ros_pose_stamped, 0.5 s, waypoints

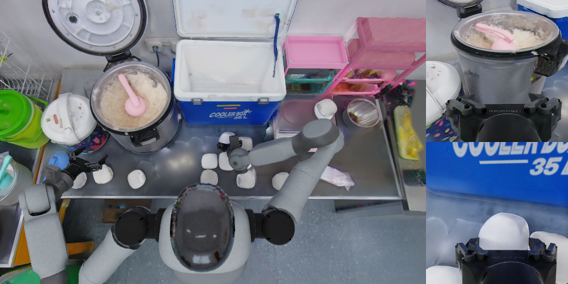R 439 -105 40, 57 10 -81, 17 -99 -1, 87. L 303 472 286, 77 -29 -57, -37 -93 -2, 102. Camera -12 -14 1308, 33 -1 -94, 1 -100 1
right_pose: {position: {x: 0.4393, y: -0.1052, z: 0.0399}, orientation: {x: -0.949, y: -0.081, z: -0.304, w: 0.028}}
right_gripper: {position: 0.0866}
left_pose: {position: {x: 0.3026, y: 0.4721, z: 0.2857}, orientation: {x: 0.871, y: -0.170, z: 0.456, w: 0.076}}
left_gripper: {position: 0.1017}

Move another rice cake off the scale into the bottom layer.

right_pose: {position: {x: 0.4388, y: -0.1068, z: 0.0164}, orientation: {x: -0.949, y: -0.081, z: -0.303, w: 0.027}}
right_gripper: {position: 0.0810}
left_gripper: {position: 0.1018}
